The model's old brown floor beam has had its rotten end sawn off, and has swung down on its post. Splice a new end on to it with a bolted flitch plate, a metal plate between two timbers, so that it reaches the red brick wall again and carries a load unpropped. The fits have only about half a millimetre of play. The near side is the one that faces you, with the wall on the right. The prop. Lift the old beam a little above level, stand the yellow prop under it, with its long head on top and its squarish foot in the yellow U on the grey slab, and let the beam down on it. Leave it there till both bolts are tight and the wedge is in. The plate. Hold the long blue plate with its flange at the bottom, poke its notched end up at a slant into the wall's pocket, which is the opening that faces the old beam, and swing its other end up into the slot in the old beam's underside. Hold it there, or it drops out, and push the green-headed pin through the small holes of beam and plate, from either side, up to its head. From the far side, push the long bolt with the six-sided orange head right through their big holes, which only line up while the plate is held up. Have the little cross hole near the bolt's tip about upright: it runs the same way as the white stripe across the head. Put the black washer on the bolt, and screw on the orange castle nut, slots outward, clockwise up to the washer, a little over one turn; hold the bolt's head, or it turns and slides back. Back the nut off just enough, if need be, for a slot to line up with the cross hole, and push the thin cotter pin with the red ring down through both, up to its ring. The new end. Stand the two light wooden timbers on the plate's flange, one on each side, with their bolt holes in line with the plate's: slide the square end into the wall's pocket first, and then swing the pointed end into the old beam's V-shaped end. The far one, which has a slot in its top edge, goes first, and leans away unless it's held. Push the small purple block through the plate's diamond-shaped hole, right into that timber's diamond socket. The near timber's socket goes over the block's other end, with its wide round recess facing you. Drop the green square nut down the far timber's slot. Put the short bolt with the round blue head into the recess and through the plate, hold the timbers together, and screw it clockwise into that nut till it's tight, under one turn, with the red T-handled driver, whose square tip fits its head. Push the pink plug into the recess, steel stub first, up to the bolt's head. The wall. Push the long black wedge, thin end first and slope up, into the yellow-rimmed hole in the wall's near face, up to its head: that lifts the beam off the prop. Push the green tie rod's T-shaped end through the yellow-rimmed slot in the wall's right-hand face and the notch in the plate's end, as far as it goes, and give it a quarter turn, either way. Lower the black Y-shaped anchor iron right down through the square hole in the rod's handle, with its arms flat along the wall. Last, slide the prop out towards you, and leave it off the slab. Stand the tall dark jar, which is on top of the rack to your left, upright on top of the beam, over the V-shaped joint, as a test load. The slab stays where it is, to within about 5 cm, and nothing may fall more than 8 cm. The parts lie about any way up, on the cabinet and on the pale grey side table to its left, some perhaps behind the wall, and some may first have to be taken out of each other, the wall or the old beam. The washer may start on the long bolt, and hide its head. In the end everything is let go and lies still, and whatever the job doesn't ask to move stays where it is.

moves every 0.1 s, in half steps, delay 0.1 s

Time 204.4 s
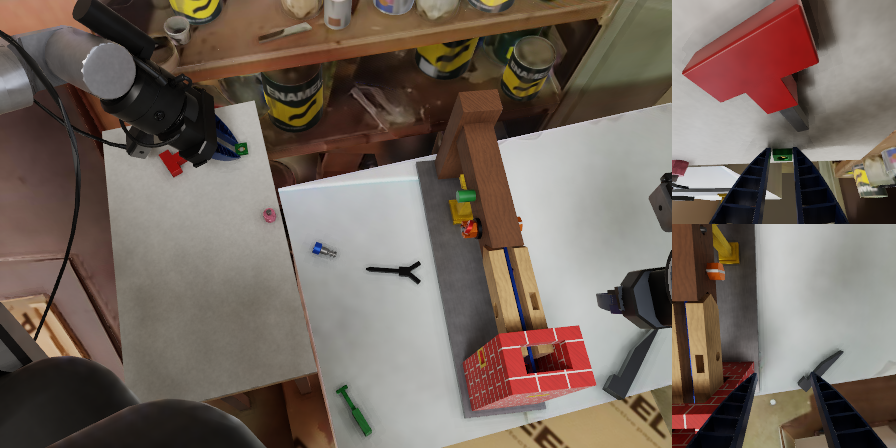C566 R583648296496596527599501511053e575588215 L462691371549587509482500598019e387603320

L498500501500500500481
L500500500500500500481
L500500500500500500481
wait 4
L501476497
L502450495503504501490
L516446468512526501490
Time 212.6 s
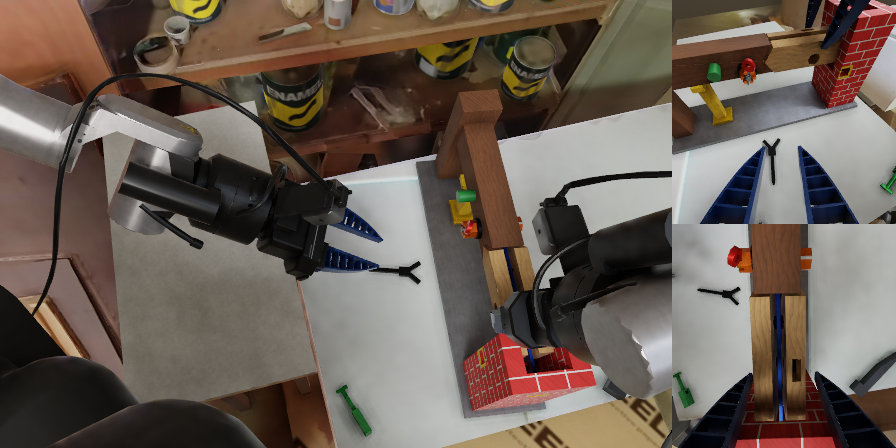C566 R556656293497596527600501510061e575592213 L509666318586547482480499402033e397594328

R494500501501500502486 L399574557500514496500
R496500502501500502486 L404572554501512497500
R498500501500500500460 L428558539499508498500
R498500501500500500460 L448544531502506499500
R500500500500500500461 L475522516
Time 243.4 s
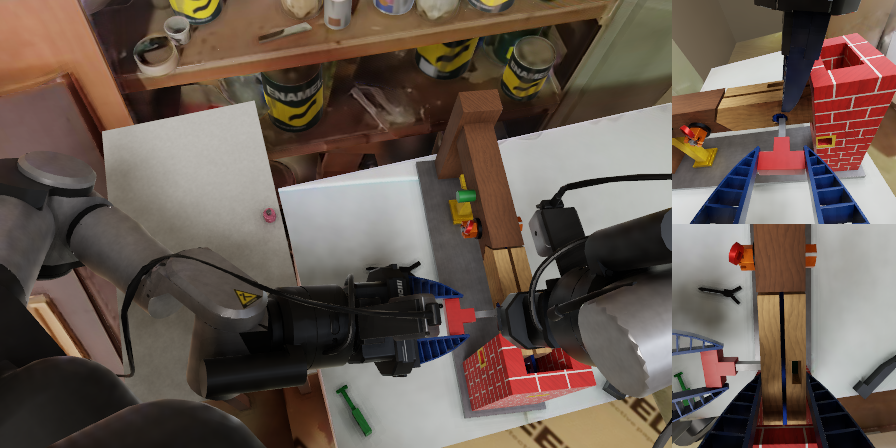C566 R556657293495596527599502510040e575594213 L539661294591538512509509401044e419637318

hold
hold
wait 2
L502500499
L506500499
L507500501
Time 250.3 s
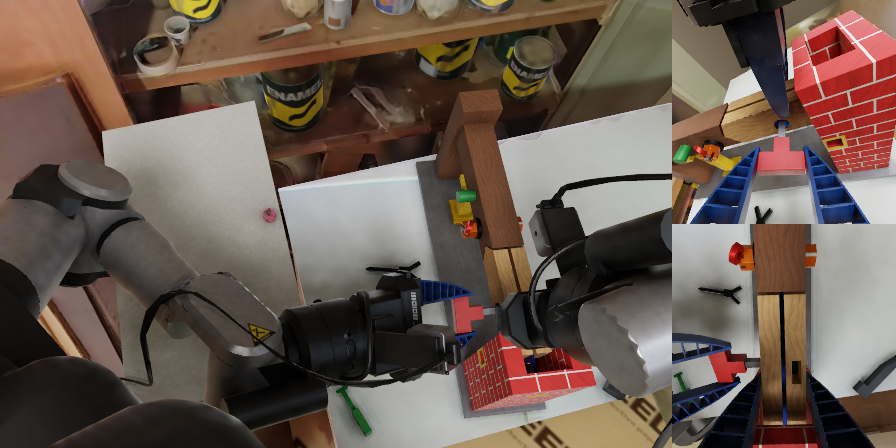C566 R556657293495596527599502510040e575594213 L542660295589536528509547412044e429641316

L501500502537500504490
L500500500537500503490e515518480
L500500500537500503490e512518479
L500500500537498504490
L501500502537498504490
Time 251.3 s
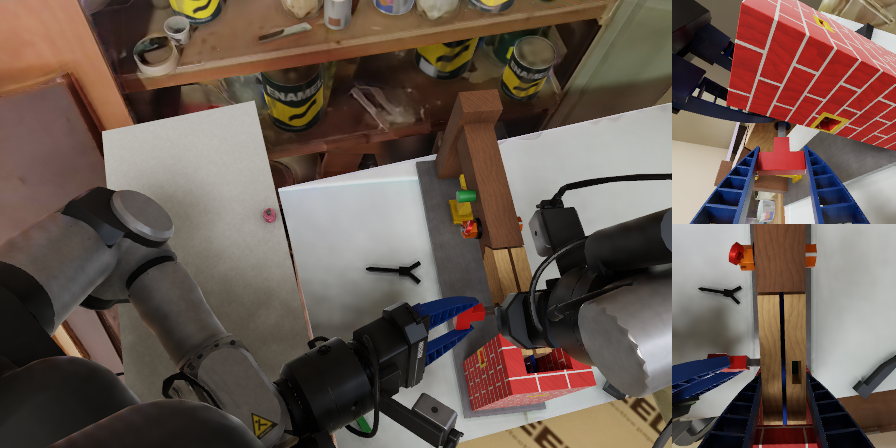C566 R556657293495596527599502510040e575594213 L542660295587515547503593465044e437646310

L501500502525500501490e499508489
L501500502523500502490e499508489
L500500500521498503490
L500498500523498502490
L500498500523500502490
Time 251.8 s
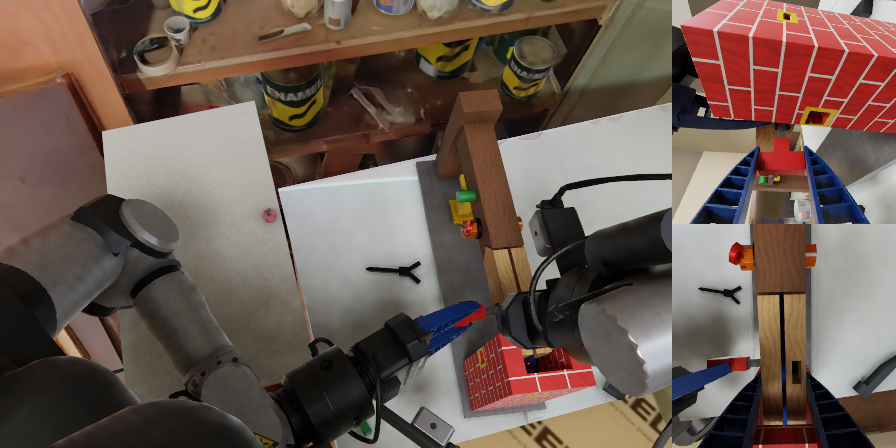C566 R556657293495596527599502510040e575594213 L542660295587506549501599486044e439647308

L501500502523500502490
L501500502522500501490
L501498502523500502490
L501498502525500501490
L501498502523500502490
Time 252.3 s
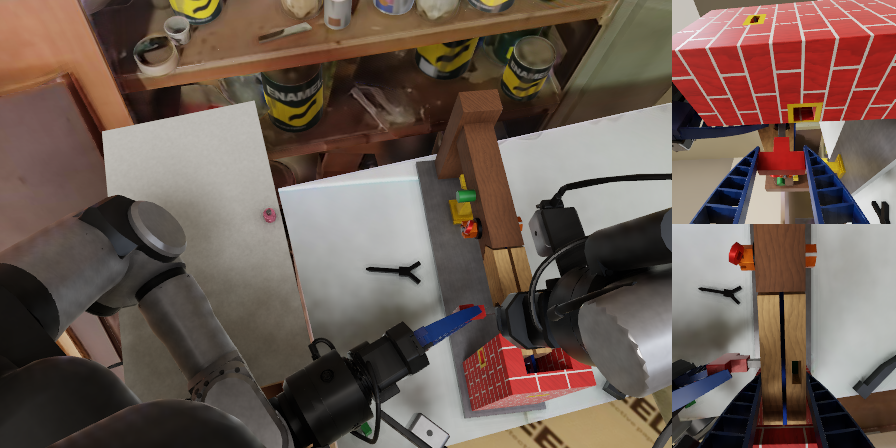C566 R556657293495596527599502510040e575594213 L542660295587497549499600507044e440647308

L501498502523500502490
L501498502523500502490e497504495
L501498502525500501490e497506493
L501498502522500501490
L500498500523498502490
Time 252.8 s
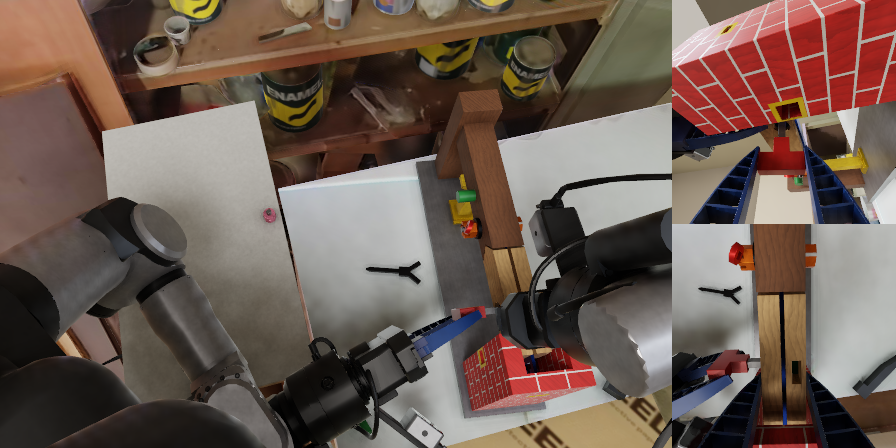C566 R556657293495596527599502510040e575594213 L542660295588489547497596529044e440647308

L500498500523498502490
L501498502522500501490
L501498502523500502490
L501498502523500502490
L500498500523500502490
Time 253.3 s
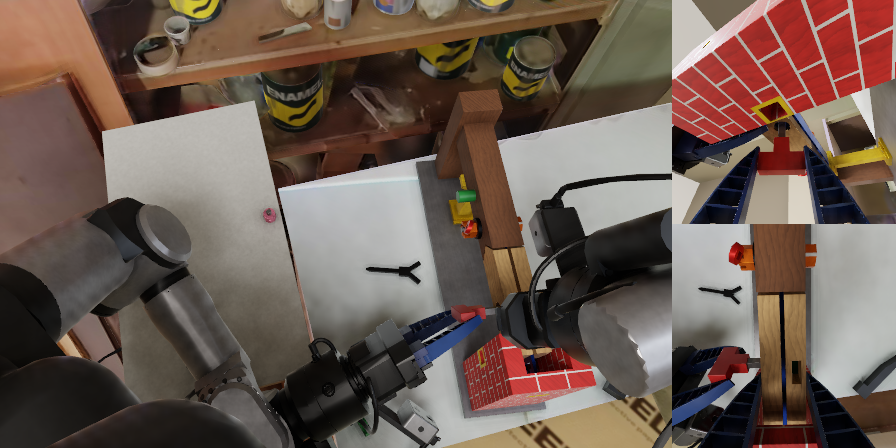C566 R556657293495596527599502510040e575594213 L542660295588481544494587548044e441647308

L500498500525500501490
L501498502513500500490
hold
hold
hold
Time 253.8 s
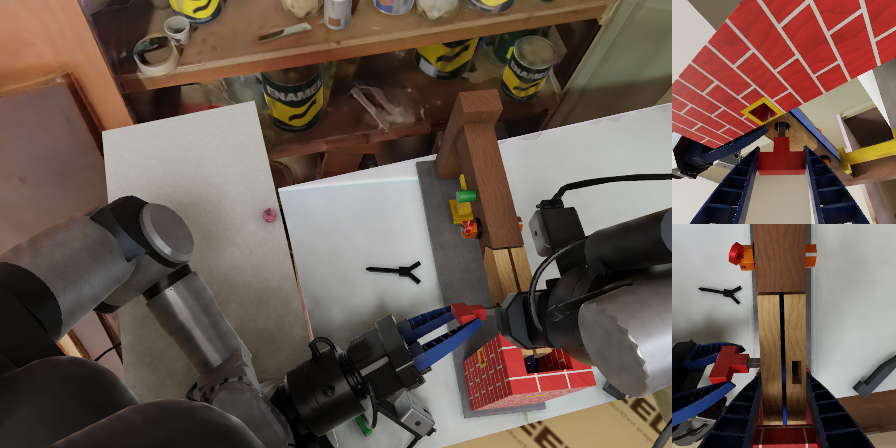C566 R556657293495596527599502510040e575594213 L542660295588478542494582557044e441647308

L489498501495500498490
L478498499492500497490
L479498499476500496490
L489500501461500496490
L496500500449498495490
L496500500444498493490
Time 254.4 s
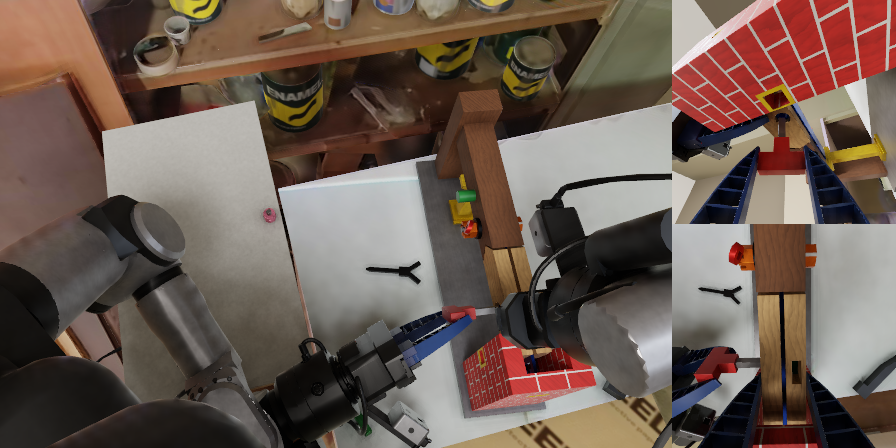C566 R556657293495596527599502510040e575594213 L539660295587487547496594533044e438647308

L497500499442500494490
L498500501442500494490e470508492
L498498501442498494490e468510489
L496500502440498495490
L499498503441500492490
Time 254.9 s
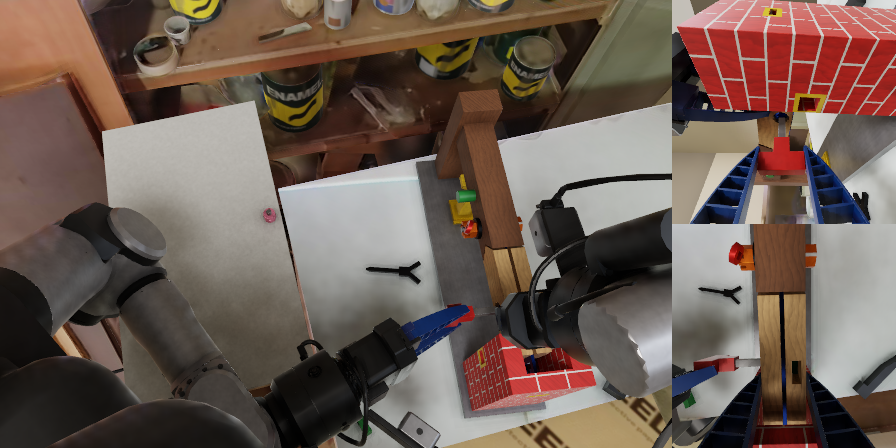C566 R556657293495596527599502510040e575594213 L539660295587510548501598479044e433649307

L499498503444500493490
L499498503442498494490
L500498500442498494490e472500498
L501498502444500493490e469500499
L499498503442498494490
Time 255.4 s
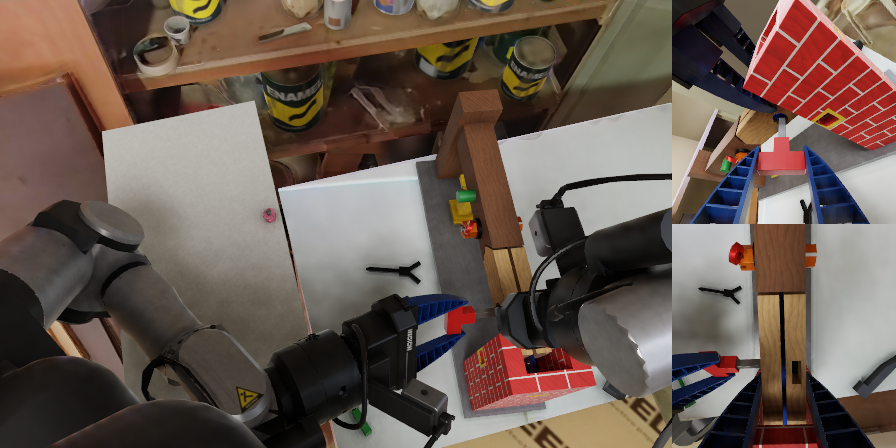C566 R556657293495596527599502510040e575594213 L539661294588529537506572431044e428648308

L503496505455498495490
L506494504467498496490
L502498504482500500490
L501496502
hold
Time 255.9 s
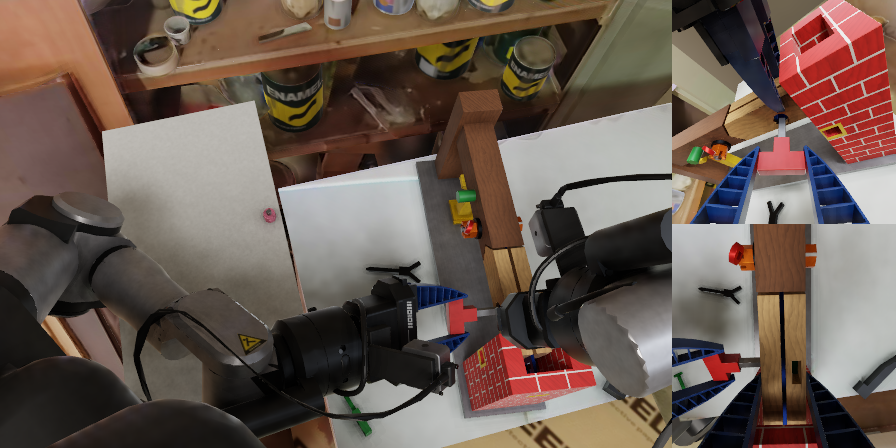C566 R556657293495596527599502510040e575594213 L540661295588536530507552415044e425646310

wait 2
L502496499
L503494501
L503496501
L504498500
L504500500
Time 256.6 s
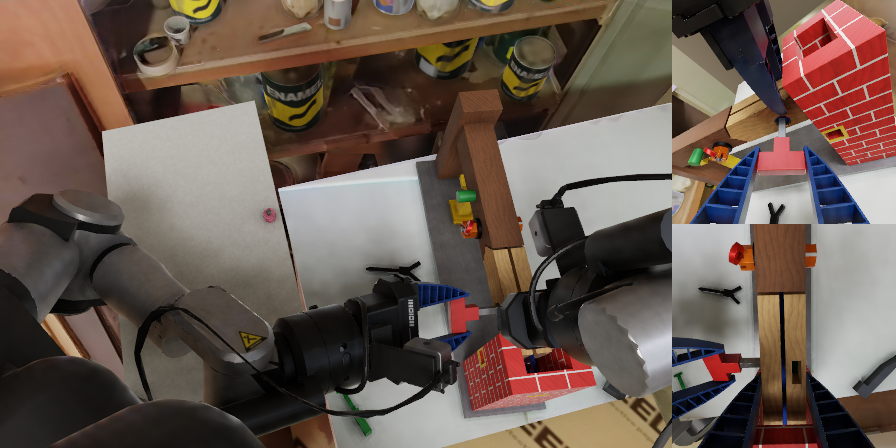C566 R556657293495596527599502510040e575594213 L540660295589536529507552415044e425646310

L505500502
L507500501
L507500501
L507500501
L504500500
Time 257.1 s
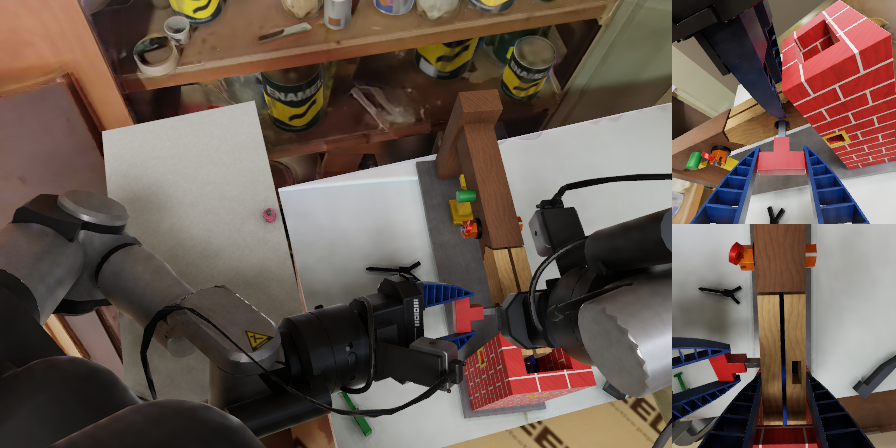C566 R556657293495596527599502510040e575594213 L542660295589536530507552415044e427646310

hold
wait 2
L500500500511498499490
L500500500521498497490
L500500500522500499490
L500500500521500501490
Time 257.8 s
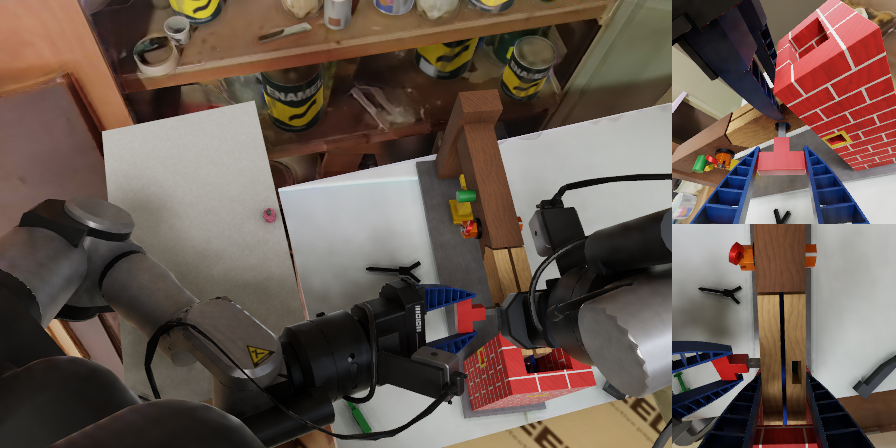C566 R556657293495596527599502510040e575594213 L542660295589531534508561421044e428647308

L500498500521500503490
L500498500521500503490
L500500500500500500490
L500500500500500500490
hold
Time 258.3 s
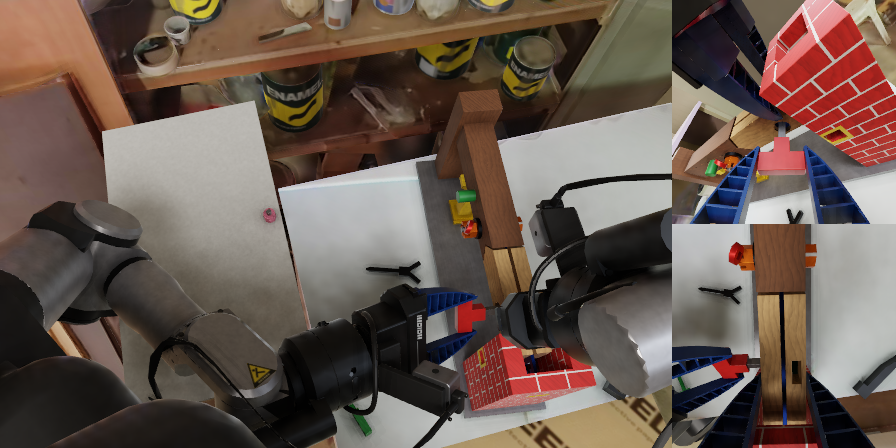C566 R556657293495596527599502510040e575594213 L542660295588529537507569428044e429648308

hold
hold
hold
R500502500500500500517 L500500500486500498490
R501502502500500500517 L500502500472500498490
R500480500500500500514 L487500500481500498490
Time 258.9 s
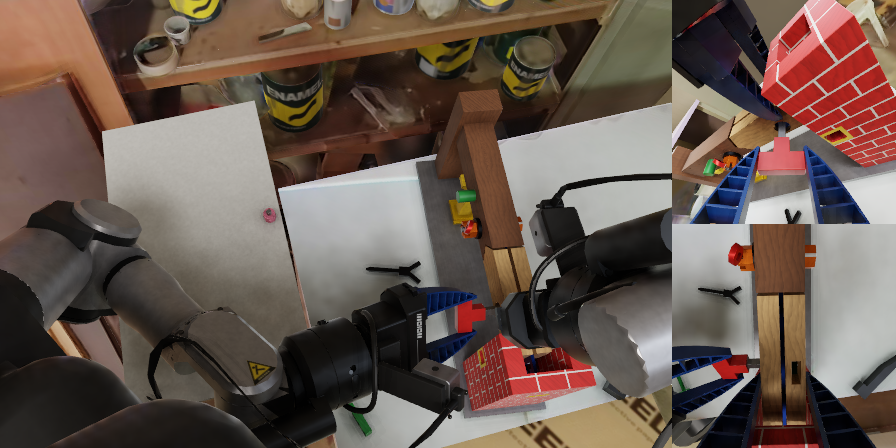C566 R556657293496596528600501509053e575593214 L542660295588532534508563422044e427647308

R495458498 L472500498
R504444500500502500500 L464504499
R512444501498506501500 L464506499496502500490
R548458504498524505500 L448522511480508500490
R580472511497540508500 L431536526468512502490
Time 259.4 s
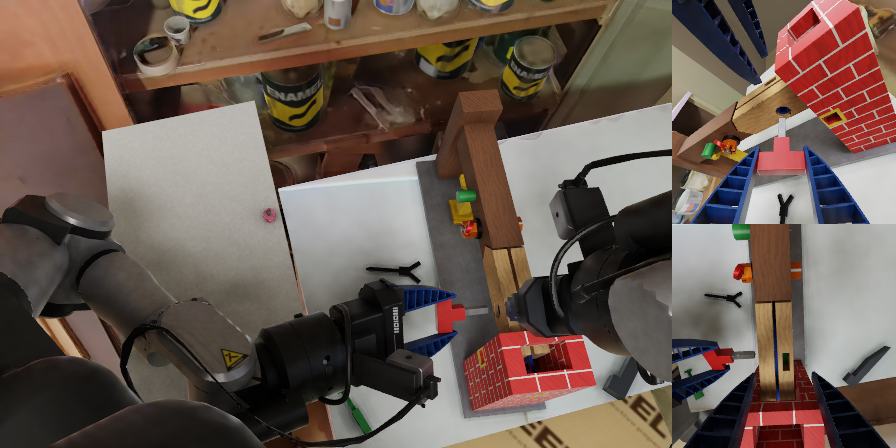C566 R560645294497596527600503502055e575590215 L533661295590533529506555417044e415641311

R598512498494548507488 L410552543461514505490
R596544492494546505488 L400556545455518503490e365378518
R591570477491542504486 L394568543456518505490e381396487
R584578471490538502492 L393576540454516506490
R574586465492534502500 L403574535459514506490
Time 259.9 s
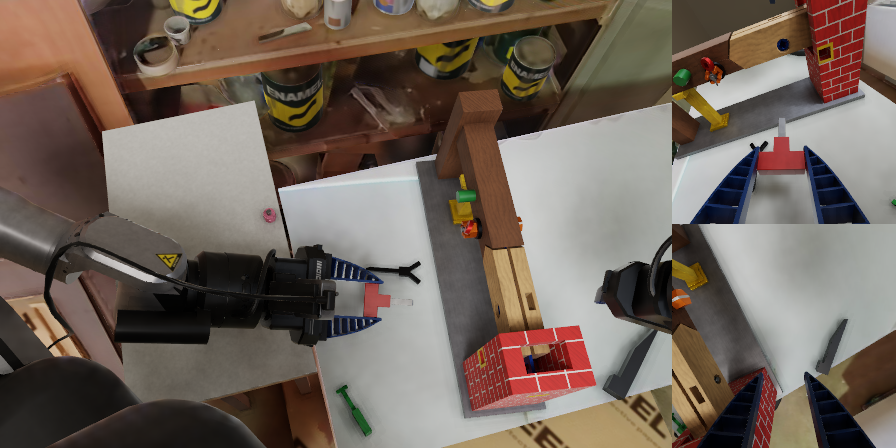C566 R587655292504597522592505462037e575592214 L510676304592540497489517402044e389621314

R567592464492530502500 L414568529465512505490
R555594461492526502500 L451554519479504503490
R545594463494522501500 L481548511492498502490
R529574473494514501500 L497522499
R518556478496512500500e493534503 L497506499
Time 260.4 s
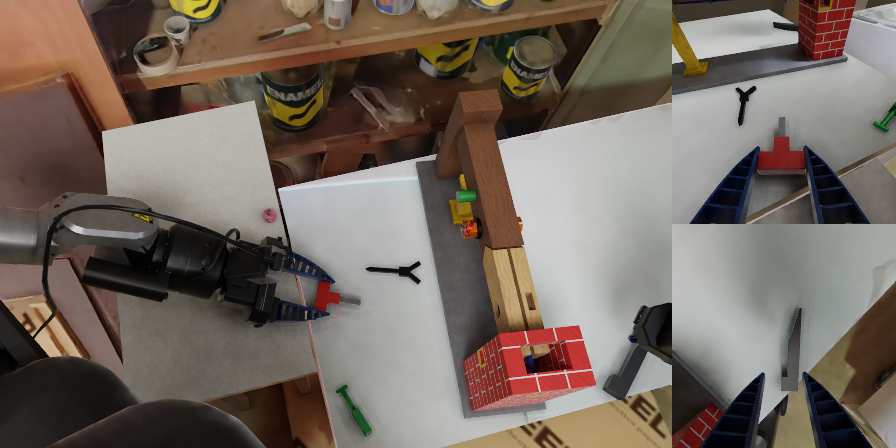C566 R602677284510598516581501442037e575599213 L499689308590541486484500401044e382622306

R505528491e496524500
R494512496
R494502501
R493502499
R494500501
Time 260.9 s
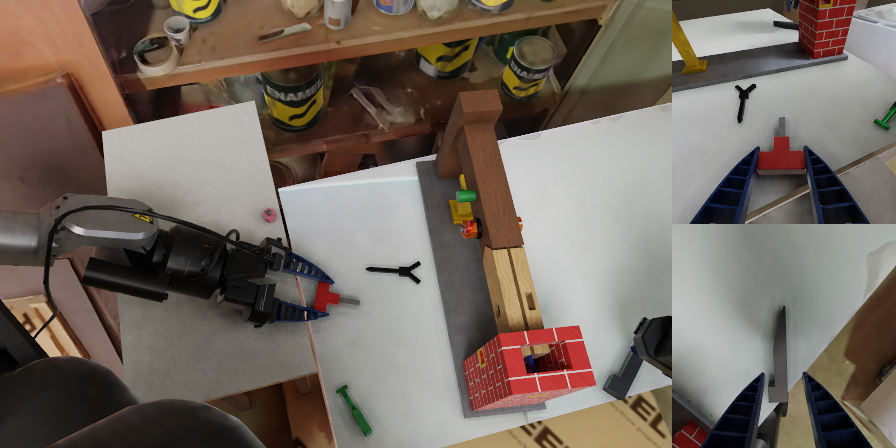C566 R603680283511598515580500439037e574603213 L499689307590540485484500401044e382623305

R494500501
R493500499
R493500499
R494500501
R493500499
R493500499
R494500501
R495502498
R495502498
R496500500
R496500500
R494500501
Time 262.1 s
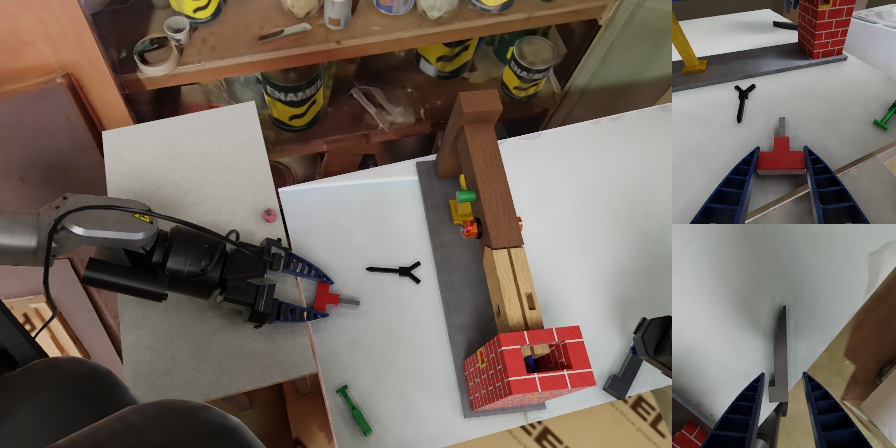C566 R604680283511598515579500439037e574603213 L498689307590540485484500401044e382623305

R492500502
R494500501
R494500501
R494500501
R494500501
R494500501
R494500501
R496500500
hold
L503504501
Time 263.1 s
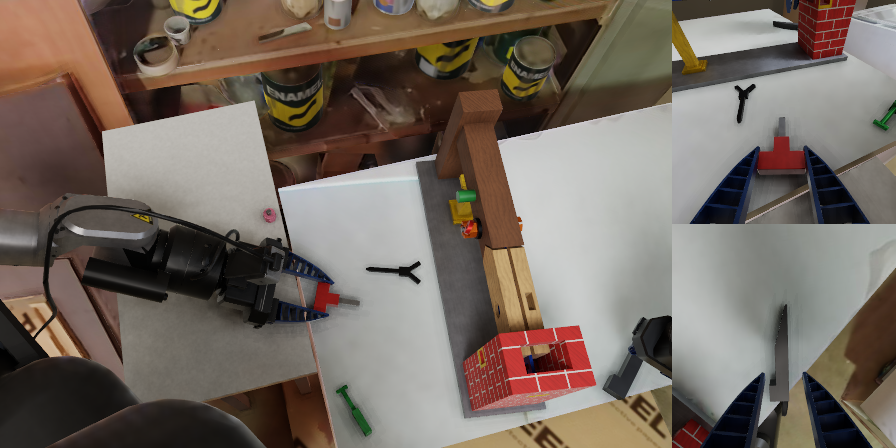C566 R603680283511598515580501440037e574603213 L498689307590540485484500401044e382623305

L503508501
L502508499
L502508499
L500506500
L500504500
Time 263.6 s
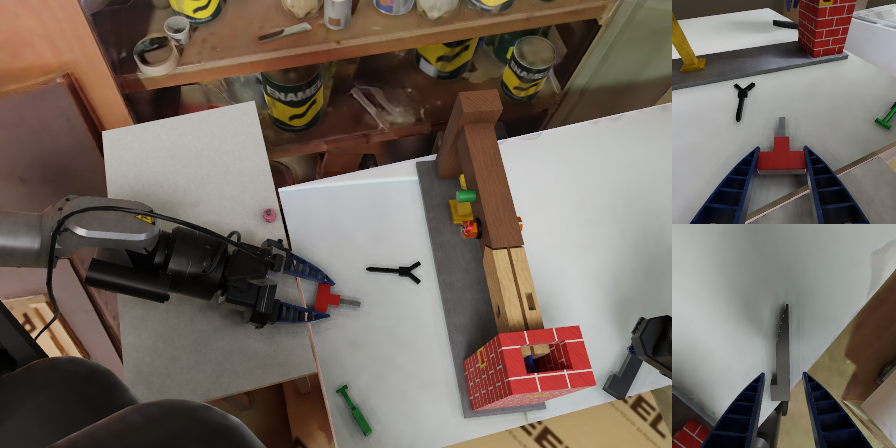C566 R603680283510598515580501440037e574603213 L499690307590540485484500401044e382624305

L500500500
hold
hold
hold
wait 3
L500500500500500500514
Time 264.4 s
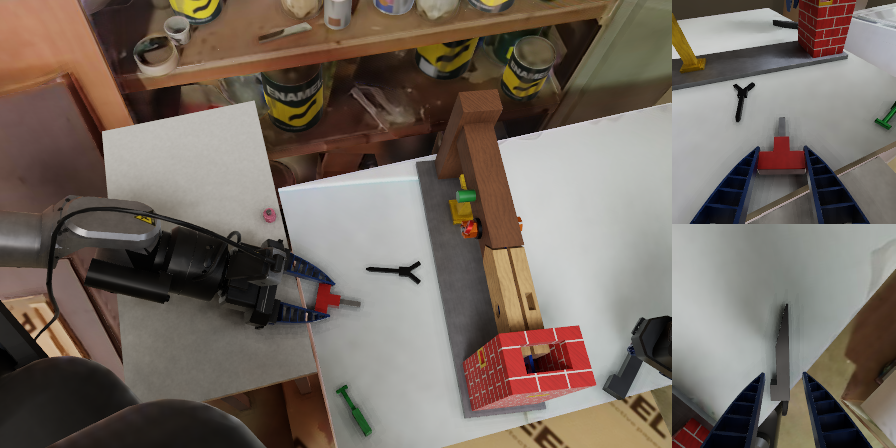C566 R603680283510598515580501440037e574603213 L499690307590540485484500401044e382624305

L500500500500500500513
L500500500500500500510
hold
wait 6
L480484505
L460466510
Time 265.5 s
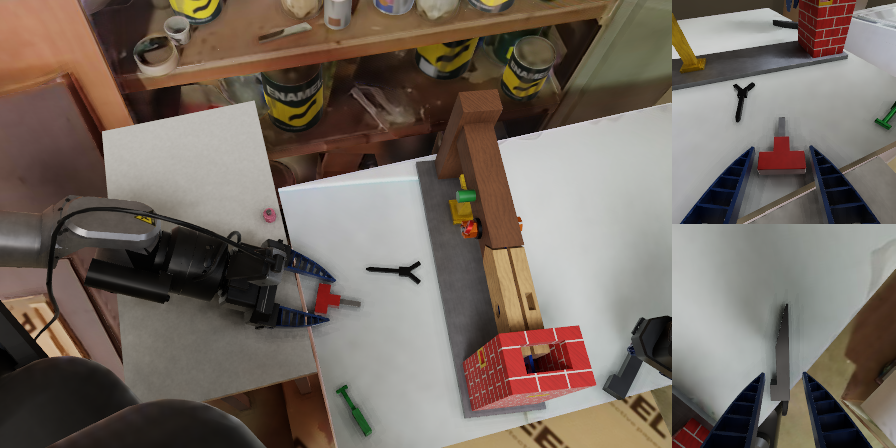C566 R603680283510598515580501440037e574603213 L498688308590540485484500401055e381621305

L444462542500504500500
L440464570500508500500
R499524503 L435472601504510503479
R501548506498498501500 L433476611502512504479
R500552504 L435492615504510503488
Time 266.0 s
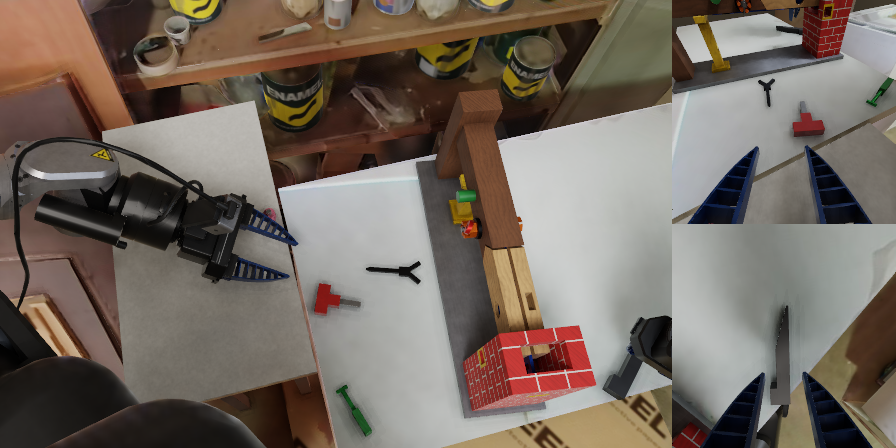C566 R603685283510598515580501440037e573604214 L482680325588541477476499403036e379613308

R502540504 L436504608503510501500
R502528504 L450514577500506500500
R501524502 L466518554502504499500
R501514502 L484512523
R500506500 L498502510
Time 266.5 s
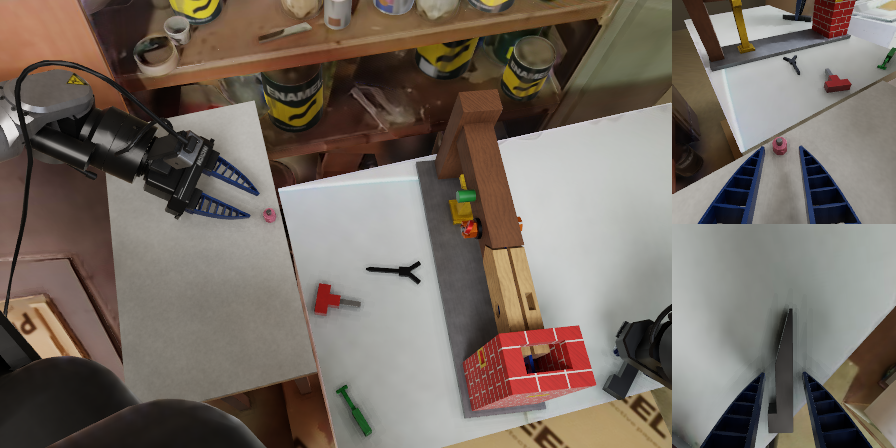C566 R603692284510598514580501440037e571608217 L470683343587542473470500405035e385615314

hold
hold
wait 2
L513514494500498500500
L526530490500496500500
L528528489
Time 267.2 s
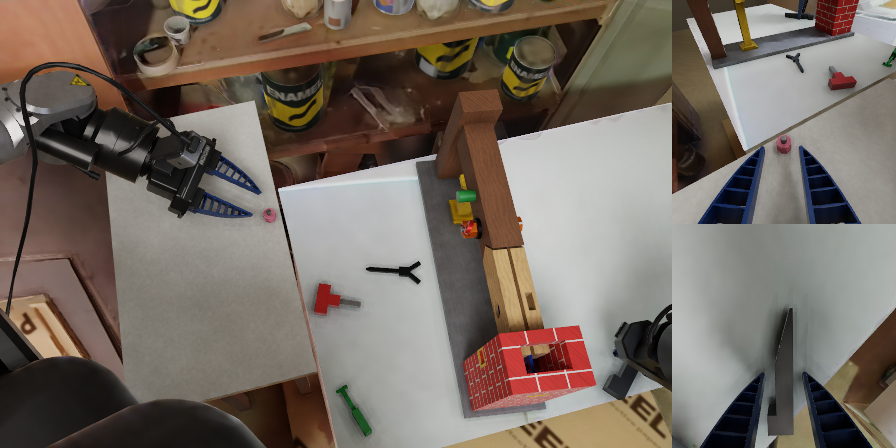C566 R603692284510598514580501440037e571608217 L472686342587542474471500404035e386617314

L524520491
L520512495
L518510496
L511504499
hold
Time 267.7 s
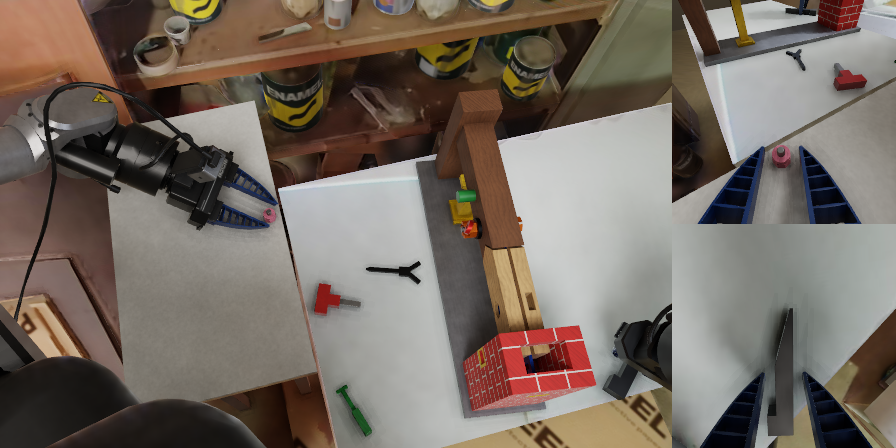C566 R603692284510598514580501440037e571608217 L477689341587542474471500404035e388621313

R500500500500500500463 L500500500500498500465
R500500500500500500463 L500500500500498500465
R500500500500500500478 L500500500500498500480
R500500500500500500485 L499500503500500500483
R500500500500500500485 L499500503500500500483
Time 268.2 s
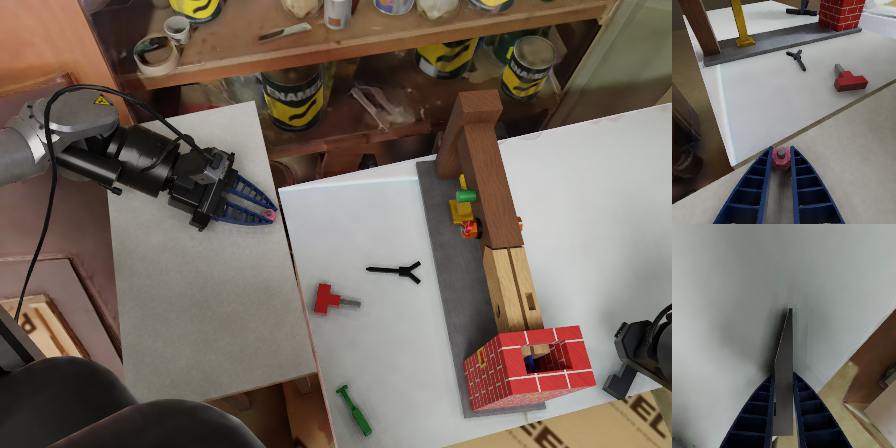C566 R603692284510598514580501440016e571608217 L477689341587542474472500404018e388621313

R500500500500500500485 L501500502500500500483
hold
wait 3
R497474499503500501490
R496448495
R472450469519510508490
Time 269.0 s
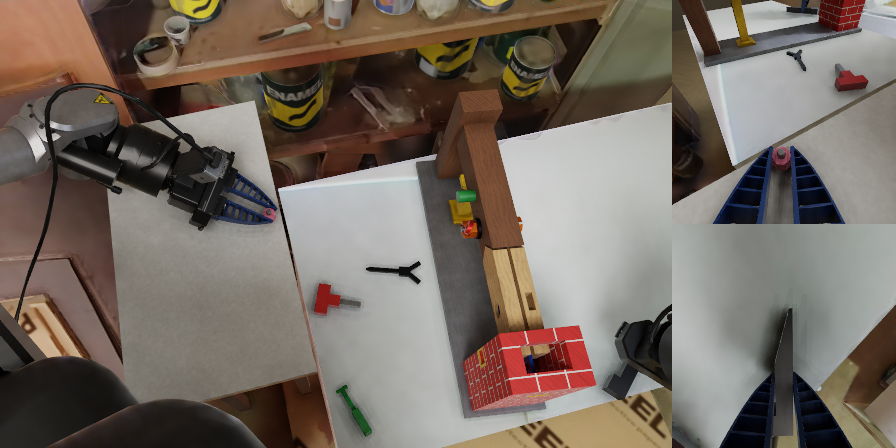C566 R602687283509598515580501440016e572607210 L477689341587542474472500404018e388620314

R469472472519510508490
R459488442521510512490
R421480440541518521490 L497490499504500518490
R405484412544522523490 L496480500510500535490
R386492419543520526490e461490319 L490484498515502546490
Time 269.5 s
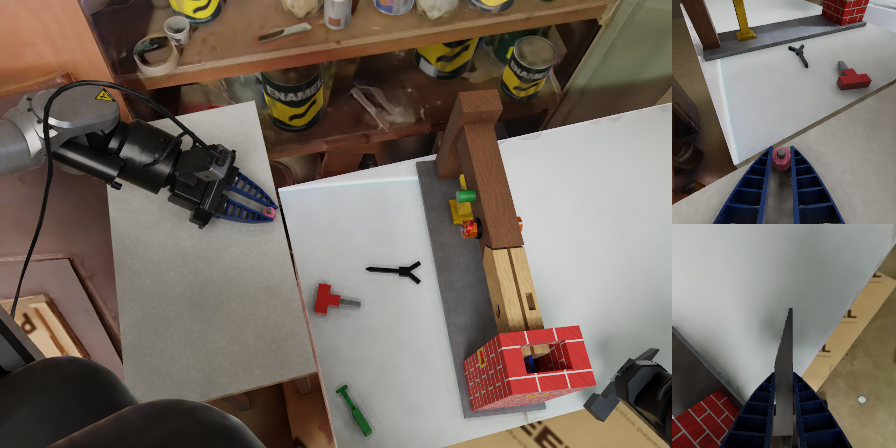C566 R587680272500589546567534434016e574605180 L477687342581553477473500404018e388612316

R378496429541518527490e446482348 L488496494516502552490
R372502439538518529490 L492496497518504553490
R372506443535516528490 L496494497516506548490
R419506465519508517490 L500492500511504528490
R418506468517506518490 L501492502513504532490
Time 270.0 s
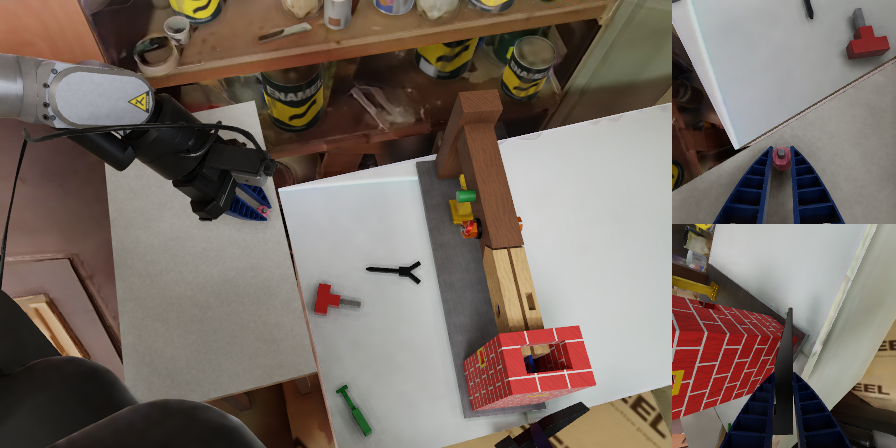C566 R558680259491568573547567443016e564600149 L475687341552584485473500404018e393591325

R396490476533508522490 L491500500514502549490
R364492469534504535490 L502494504520506552490
R364486478533500537490 L506494504519506551490
R384468522540502534490 L504498500518504551490
R405462560544506537490 L504500500516502552490
